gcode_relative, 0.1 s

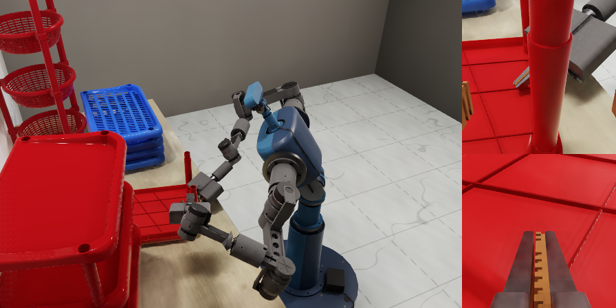R 507 212 44, 56 74 -37, 80 -60 1, 0. L 443 349 186, 21 -90 -38, -97 -22 0, 64. Base. Camera 82 1516 1232, 15 -81 -56, -98 -18 0

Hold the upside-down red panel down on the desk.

T1 G91 G1 X-0.2 Y-0.9 Z-2.2 A-0.1 B0.4 C-0.1 S0.4
